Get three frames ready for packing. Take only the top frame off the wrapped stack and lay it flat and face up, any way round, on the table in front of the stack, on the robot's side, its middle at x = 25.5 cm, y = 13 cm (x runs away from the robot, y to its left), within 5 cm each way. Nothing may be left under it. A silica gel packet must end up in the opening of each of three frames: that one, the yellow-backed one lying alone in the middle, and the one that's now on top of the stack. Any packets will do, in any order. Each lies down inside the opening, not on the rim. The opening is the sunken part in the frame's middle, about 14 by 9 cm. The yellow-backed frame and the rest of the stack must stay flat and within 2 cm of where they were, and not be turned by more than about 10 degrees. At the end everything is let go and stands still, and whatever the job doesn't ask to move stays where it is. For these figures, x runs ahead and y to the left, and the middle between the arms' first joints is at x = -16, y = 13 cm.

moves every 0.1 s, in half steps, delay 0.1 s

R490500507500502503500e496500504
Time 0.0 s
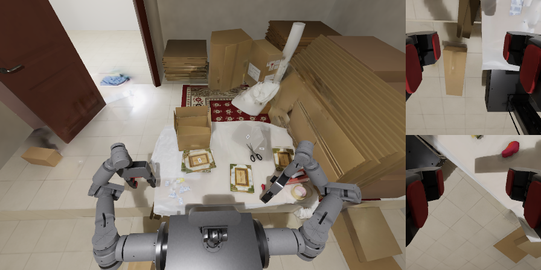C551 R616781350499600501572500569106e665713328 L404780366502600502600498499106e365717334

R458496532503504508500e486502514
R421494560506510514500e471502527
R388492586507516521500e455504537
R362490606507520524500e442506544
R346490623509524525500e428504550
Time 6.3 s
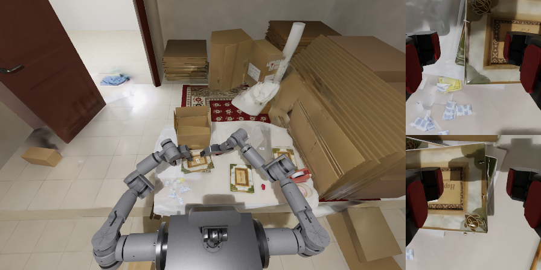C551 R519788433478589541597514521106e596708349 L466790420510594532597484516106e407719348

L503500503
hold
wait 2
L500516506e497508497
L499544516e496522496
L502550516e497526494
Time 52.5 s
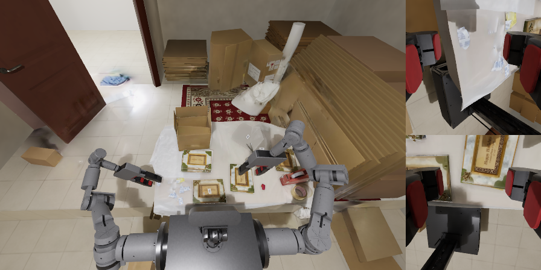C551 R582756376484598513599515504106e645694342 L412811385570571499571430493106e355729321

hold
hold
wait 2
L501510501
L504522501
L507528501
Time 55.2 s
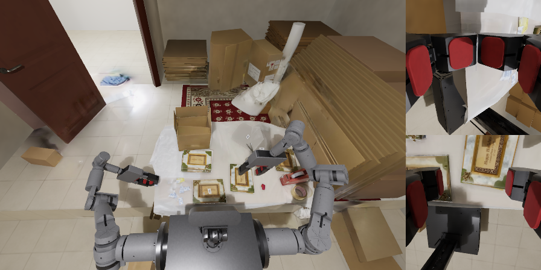C551 R582756376484598513599515504106e645694342 L414819387571571501571429496001e357732322

L506404500
L516402498
L525402500
L514444500
L503486500
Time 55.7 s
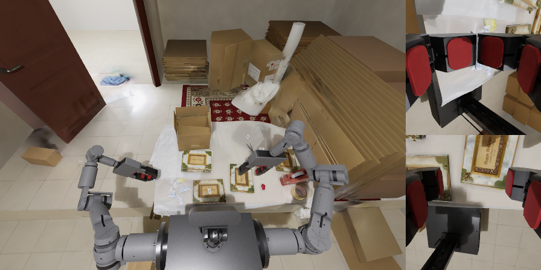C551 R582756376484598513599515504106e645694342 L417795387571570501570429496001e353726320

hold
hold
hold
L521504498503508503500e507502507
L575514498511526508500e527508527
L640520492523546514500e550512546
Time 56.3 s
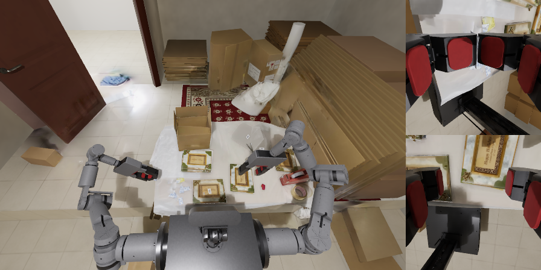C551 R582756376484598513599515504106e645694342 L420796386569572498572431491001e355726322

L686512478533562512500e567512557
L698500461534566508500e576508557
L678490453533556504500e570504549
L618488462523536500500e544504529
L544496484508514500500e519500513
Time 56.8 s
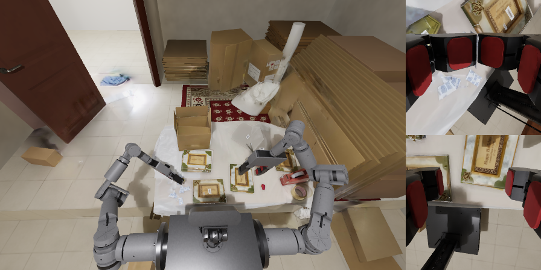C551 R582756376484598513599515504106e645694342 L466796377560579487558446439001e369728334

L506500500
hold
hold
hold
L523506497506508500500e516500510
L581524492517530500500e551504525
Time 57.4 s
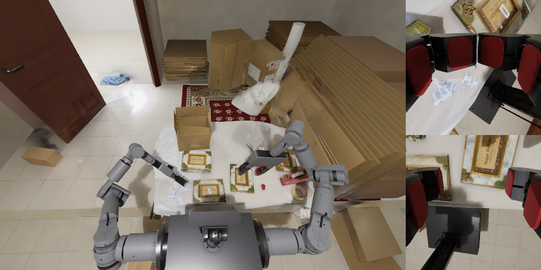C551 R582756376484598513599515504106e645694342 L469797376559580486556448435001e374729336

L646538486533552498500e595506543
L689538473544568495500e621506543
L698530461549572492500e628500535
L672516459545564494500e612494523
L611504469530542495500e575492512
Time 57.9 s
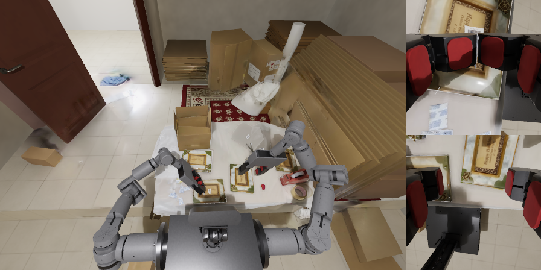C551 R582756376484598513599515504106e645694342 L510805369554583484509476404001e397729344

L544500487511516497500e528498503
L506502500
hold
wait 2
L501510501
L501524501
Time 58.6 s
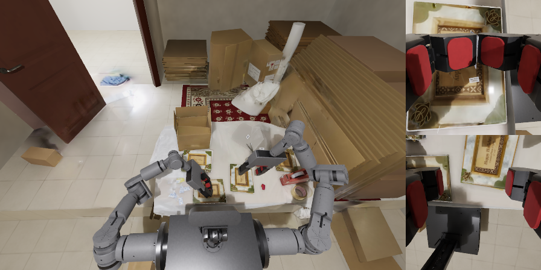C551 R582756376484598513599515504106e645694342 L520805366553583485497485401001e405729345

L500528503e515540484
L500528503e520546483
L500520500
L499506504500500500517
L500496506500500500517
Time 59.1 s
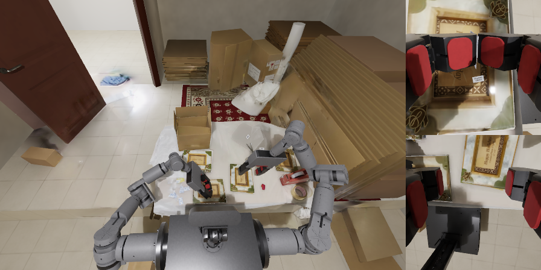C551 R582756376484598513599515504106e645694342 L520812367553583485497484401001e408735343

L500492511500500500515e517506497
L500490514500500500495e520504497
L502484518500500500528
L500480520500500500529
L500466520
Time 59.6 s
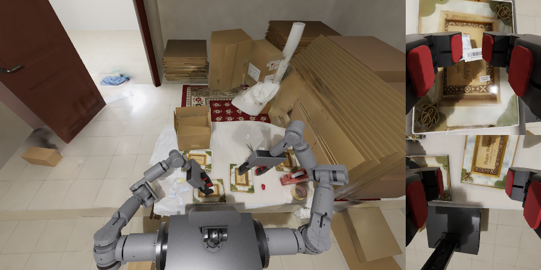C551 R582756376484598513599515504106e645694342 L520809371553583485497485401024e411734343

L500456517500500500506
L502426510500500500540
L501400501500500500540
L500438500500500500540
L500482500501500499534
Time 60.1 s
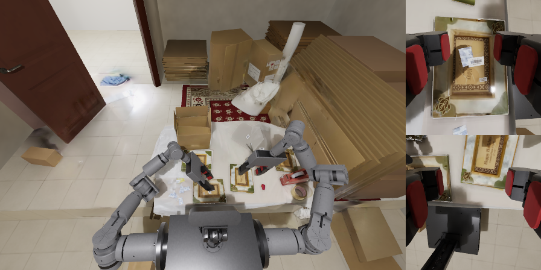C551 R582756376484598513599515504106e645694342 L520792374554583486497485401087e413724346

L500500497500500500510
hold
hold
hold
hold
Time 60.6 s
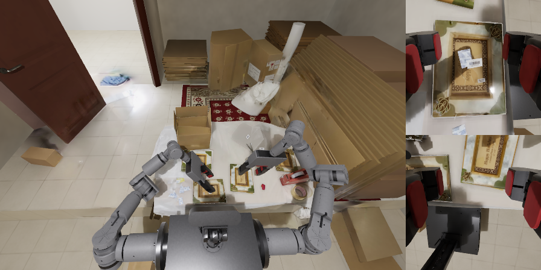C551 R582756376484598513599515504106e645694342 L520791374554583486497485401106e411724346

L477508497500502500500e484508499
L418530492500508500500e442532491
L350552479500512503500e398554476
L302566462500514506500e368564457
L286568450503516508500e362556443
L314556444504516510500e385540443
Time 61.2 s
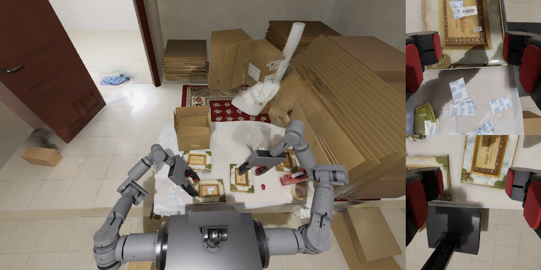C551 R582756376484598513599515504106e645694342 L486802368550585482488486402106e392734341

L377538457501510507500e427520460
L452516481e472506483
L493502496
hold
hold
